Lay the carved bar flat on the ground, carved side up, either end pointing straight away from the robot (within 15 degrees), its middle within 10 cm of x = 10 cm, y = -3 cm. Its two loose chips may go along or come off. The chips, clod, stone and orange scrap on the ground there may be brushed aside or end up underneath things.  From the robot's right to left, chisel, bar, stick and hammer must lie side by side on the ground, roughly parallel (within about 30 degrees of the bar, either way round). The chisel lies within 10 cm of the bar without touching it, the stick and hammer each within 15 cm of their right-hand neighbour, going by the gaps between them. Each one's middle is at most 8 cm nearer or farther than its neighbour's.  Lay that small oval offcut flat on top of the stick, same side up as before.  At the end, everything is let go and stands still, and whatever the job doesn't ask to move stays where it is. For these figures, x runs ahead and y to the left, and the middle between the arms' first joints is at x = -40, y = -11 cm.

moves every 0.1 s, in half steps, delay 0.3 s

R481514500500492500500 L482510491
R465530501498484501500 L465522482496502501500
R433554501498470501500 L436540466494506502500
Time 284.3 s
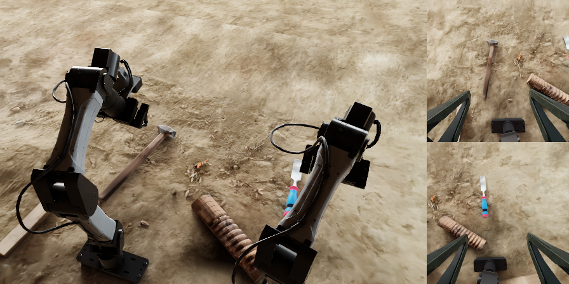C546 R579678396515590542594500465098 L448675442515588545594502466098

R406566503498458501500 L421546452496512501500
R384580500498448501500 L407554442496518501493
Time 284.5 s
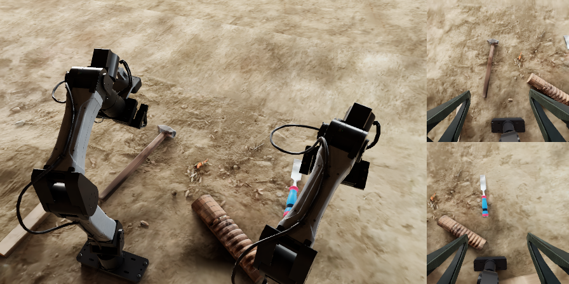C546 R579678395515590541594500465098 L448676442515588545594501467098

R376588501498444501500 L403560437496524501493
R374596500496442501500 L403566437494528502493
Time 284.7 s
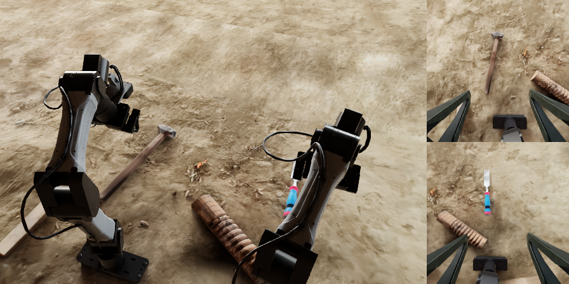C546 R575683396512591540595501470098 L442680440512590542595501470098

R374598500496442499500 L404568439495532504500
R377600496496442499500 L403566443497534503495
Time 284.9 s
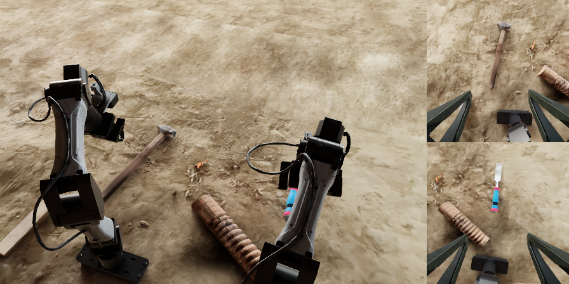C546 R566690396506591540599500483098 L431685436510591540596501473095

R382604495493444498500 L400570445497534503500
R391610494493446498500 L398576447494534502495
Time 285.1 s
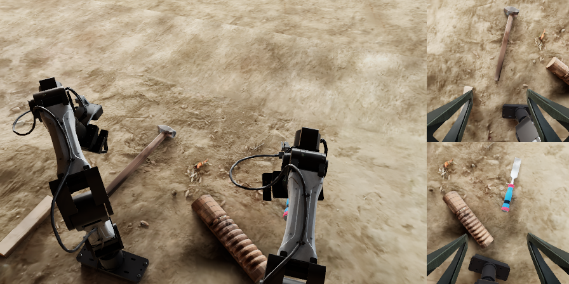C546 R553701396498592539600501504098 L418692428510593535596500474089

R397616494492446496500 L396576448497534505500
R415620490492450496500 L395580450497532505495
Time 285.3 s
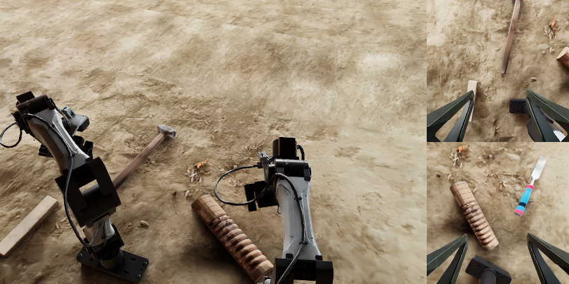C546 R542710397491592537598501521098 L408698423510594531596500472086

R429616488492452494500 L396584448496530506500
R449592487492466496500 L400594447492528507495
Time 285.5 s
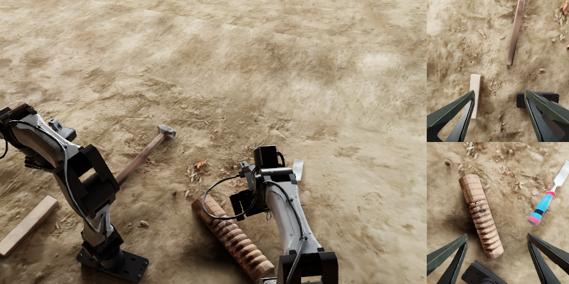C546 R532719398486593535593501536098 L398705418511595528595498469083

R462574487495476497500 L404602445489524506500
R478540490498486501500 L421602452489522504500
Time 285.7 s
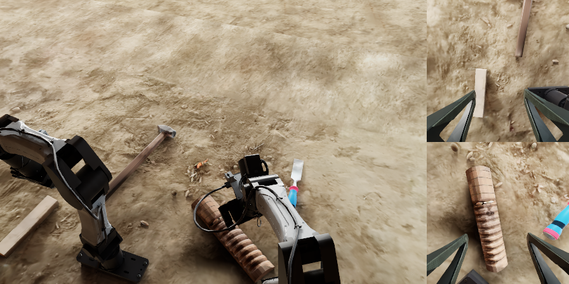C546 R527727398483593532589501545098 L391709414511596527594499466081

R486520490498490501500 L438602457491520503500
R490508495499492503500 L460582467494516500500
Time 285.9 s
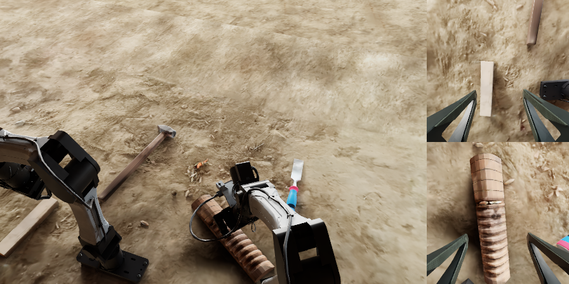C546 R522737397481594528584500555098 L379719409510597524592500462077

R490506495501494502500 L475564475496512499500
R490506495501494502500 L491538486497510499500
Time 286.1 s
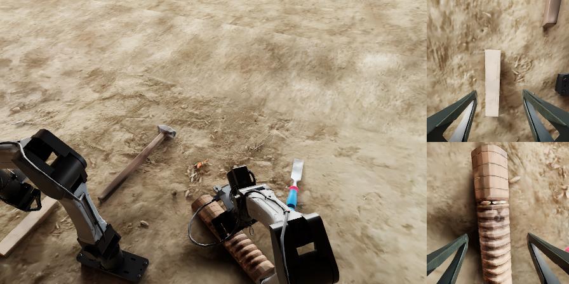C546 R521740397481594527583500556098 L371728406509597521591501459076

R490506495499494503500 L502520493499508498500
R491502497 L505510496501506497500
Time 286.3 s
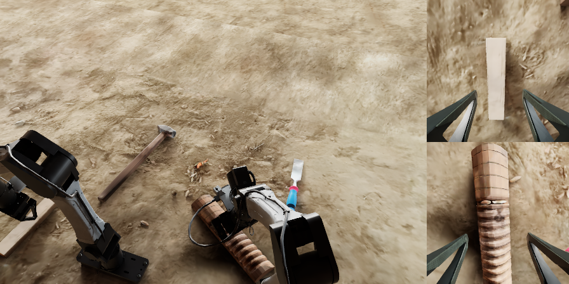C546 R521740397481594527582500557098 L367735403509598518590500456076

R493502498 L503508497
R496500499 L504508499
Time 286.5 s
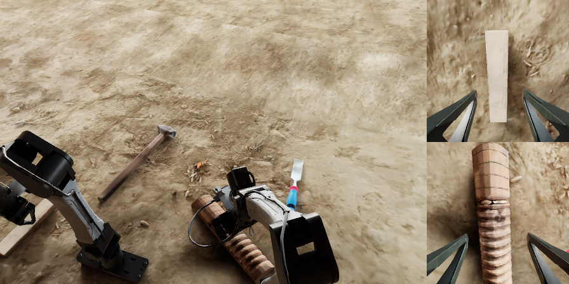C546 R521740397481594527582500557098 L366737402509598517589500455076

L504508499
L504506499
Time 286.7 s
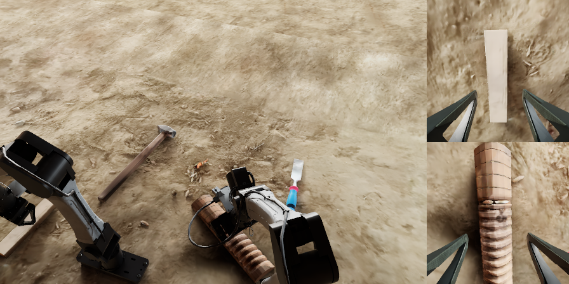C546 R520740396480594526581501558098 L366737402509598517589500454076

L503504501
hold
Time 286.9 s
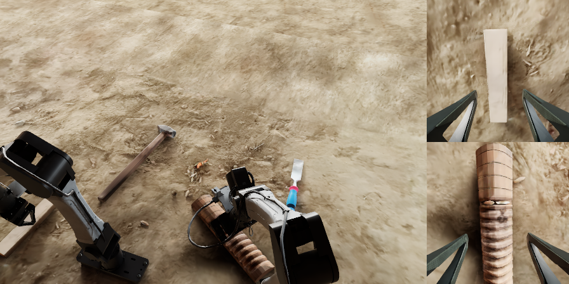C546 R520740396479594526581501559098 L366738402509598517589500454076

hold
hold
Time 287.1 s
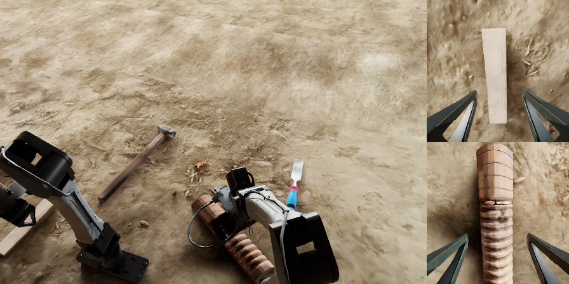C546 R520740396479594526581501559098 L366738402510598517588499453076

hold
R499524498 L495522504
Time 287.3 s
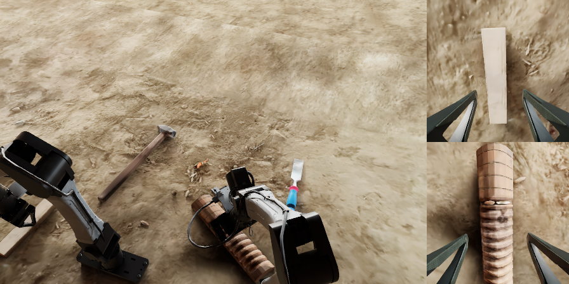C546 R520740396479594526581502559098 L366738402510598517588499453076

R499546498 L489544504502496499500
R501564491 L496558499
R503566491 L503560497
R502548493 L506542498
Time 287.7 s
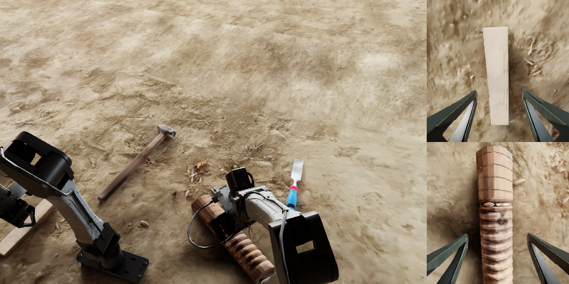C546 R519741397479594527581501559098 L365739402509598518588500453076

R504532492 L504526501
R503514497 L502510499
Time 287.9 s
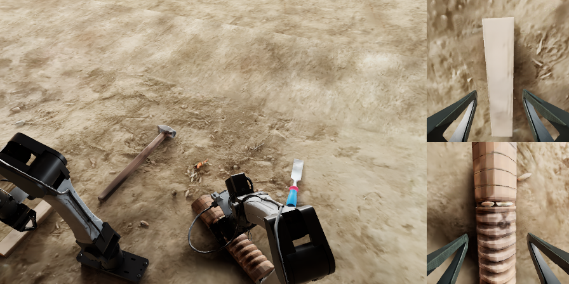C546 R519748397479594527581501559098 L364746402509598518588500453076

R501506497
R503506495
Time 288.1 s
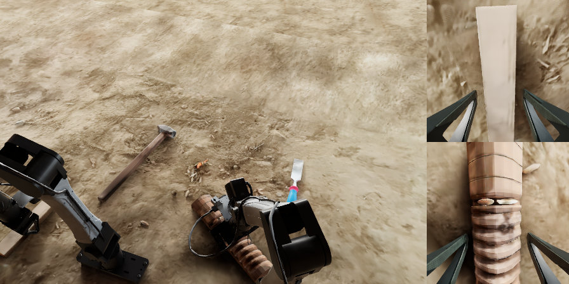C546 R519752396479594526580501559098 L365750402510598518588500453076

R503506495
R503506495
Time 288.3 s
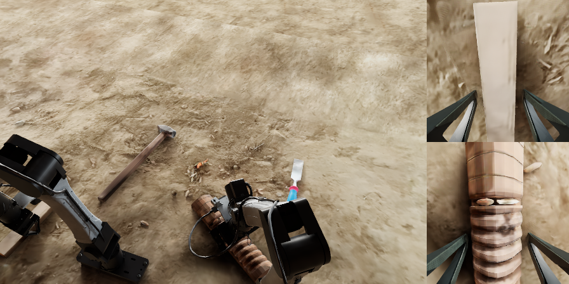C546 R519752397479594527580501559098 L365750402510598518588500453076

R503506495
R503506495
R503506495
R503506495497500499460
R503506495497500499460
R504506492497500499460
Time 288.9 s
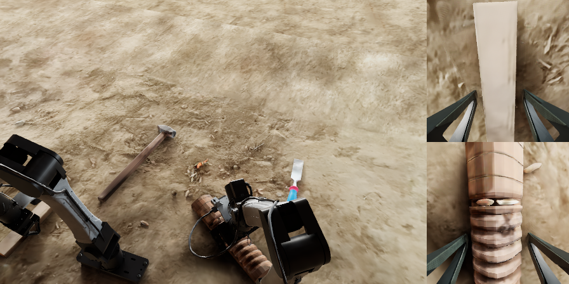C546 R519752397479594527580501559098 L365750402510598518589500454076

R504506494497500499460
R504506492497500499460
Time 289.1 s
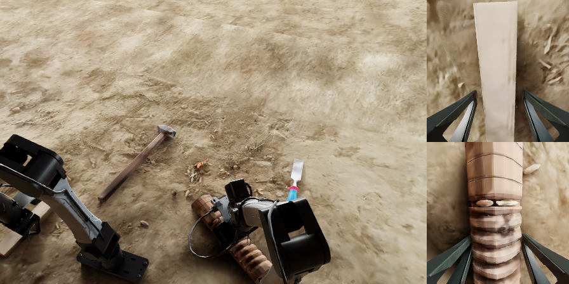C546 R519752397479594527580501559074 L365750402510598518589499454076

R504506492497500499460
R504478494
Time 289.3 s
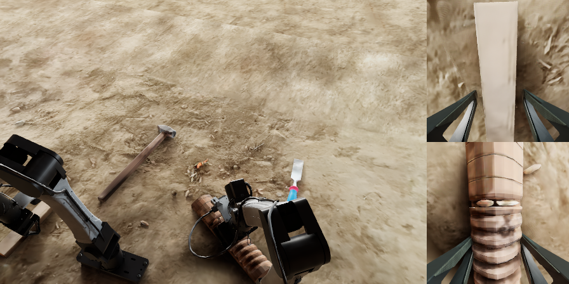C546 R519752397479594527580501559071 L365750402510598518589499454076

R504450494
R501412529499514498490
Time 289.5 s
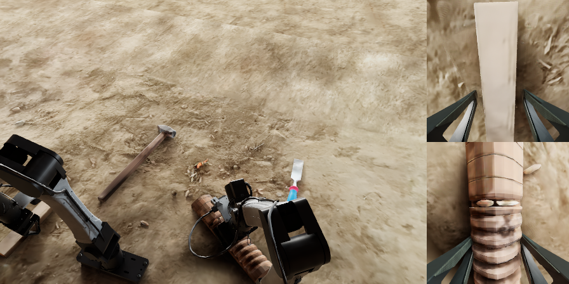C546 R519752397479594527580501559072 L365750402510598518589499454076

R493380574507528502490
R486394642518546503490
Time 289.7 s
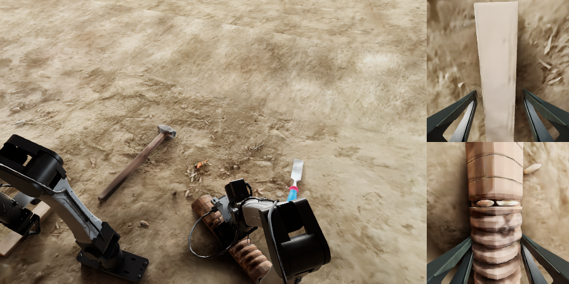C546 R519752396479594525580502559072 L365750402510598518589499454076

R483418685522558503490
R491452690515564501490
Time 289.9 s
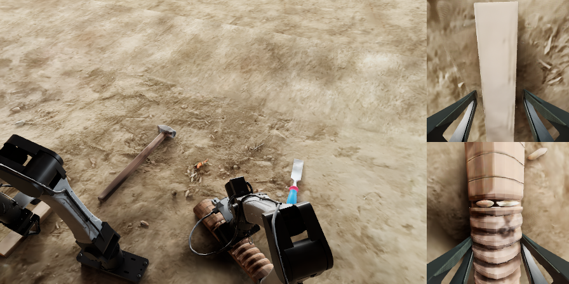C546 R520748393482597518582504558072 L365750402510598518589499454076

R497462688513568500490
R500458692517570501490
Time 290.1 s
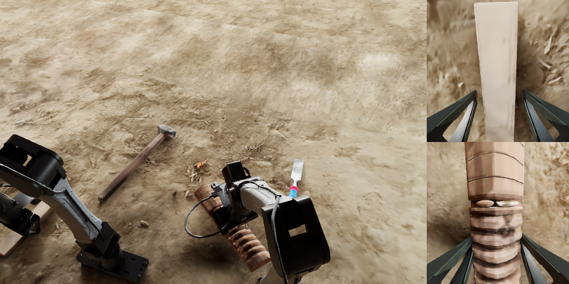C546 R518741403484596522587503550072 L365750402510598518589499454076

R505454694517574501490
R511454694516574499490
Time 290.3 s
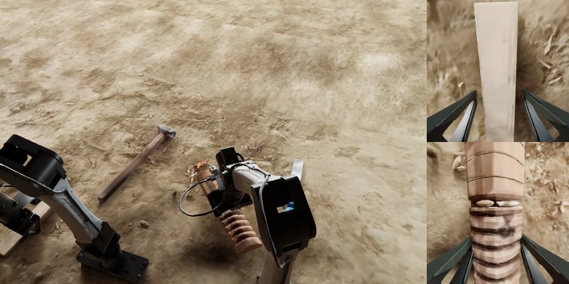C546 R516742416487596524592503538072 L365750402510598518589499454076

R512454696518574498490
R513460692520574498490
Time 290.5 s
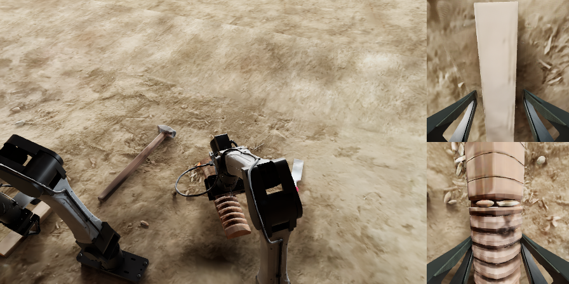C546 R514742430492596525597502524072 L365750402510598518589499454076

R515466687521572499490
R519490641521560499490
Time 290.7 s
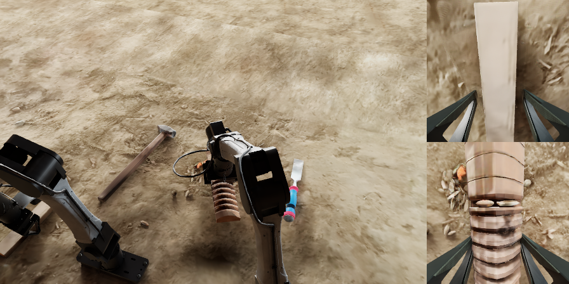C546 R513743443498597525600501508072 L365750402510598518589499454076

R525508601523550499490
R531504555518534498490
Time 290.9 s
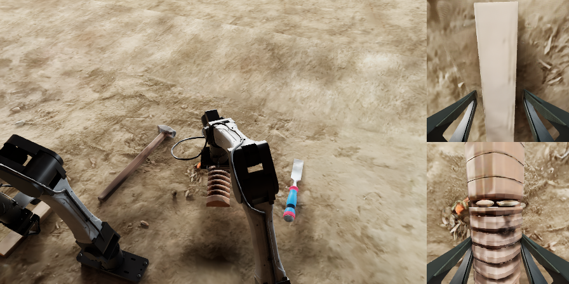C546 R512744457503597524600499492072 L365750402510598518589499454076

R528490541518524498490
R528490533514516498490
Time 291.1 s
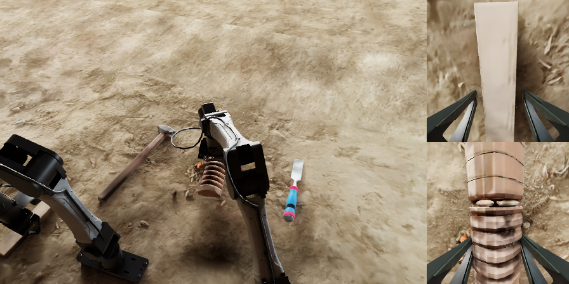C546 R511748466506596525598499479072 L365750402510598518589499454076

R529496524511512494490
R530502520509512495490
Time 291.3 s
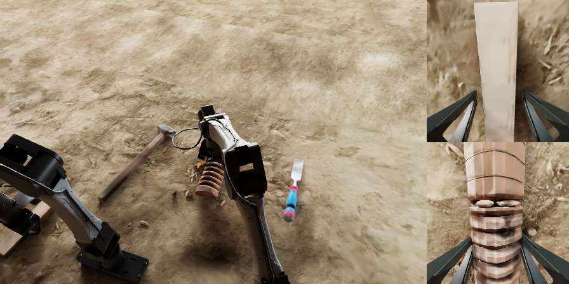C546 R511751469507596527596500473072 L365750402510598518589499454076

R529508518509510495490
R530508515506510494490
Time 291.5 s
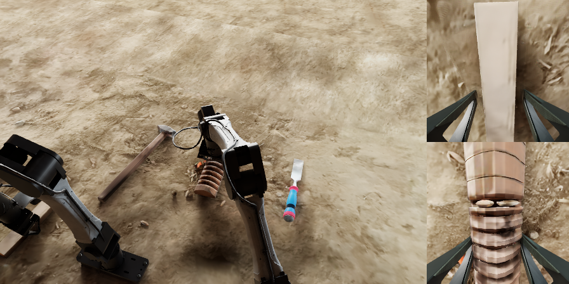C546 R511752470507596528596501472072 L365750402510598518589499454076

R532506513504510494490
R531506511503510495490
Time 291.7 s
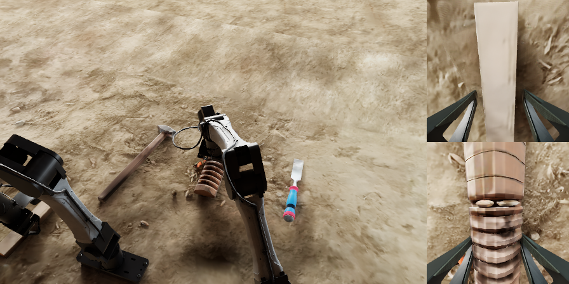C546 R511752470507595530596502472072 L365750402510598518589499454076

R531506511503510495490
R531506511502510493490
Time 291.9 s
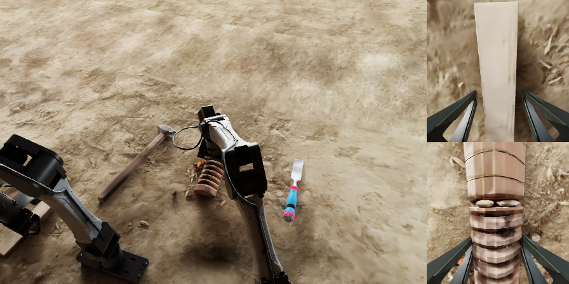C546 R511752471507595531596502471072 L365750402510598518589499454076

R531506511502510493490
R529506511502508493490
R528504510502508493490
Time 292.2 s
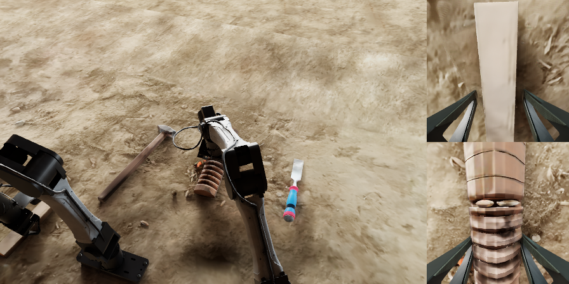C546 R511752471507595531596502471072 L365750402510598518589499454076

R524502509502506493490
R522500510504504492490
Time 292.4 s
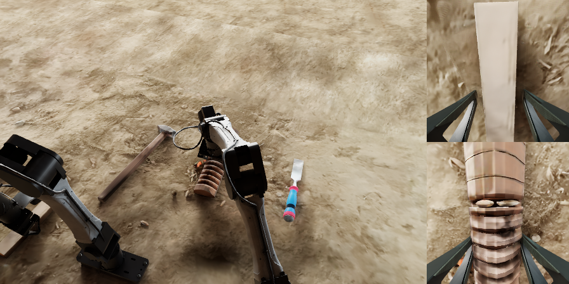C546 R511752471507595531595503470072 L365750402510598518589499454076

R522500510504504492490
R512498504504504492490
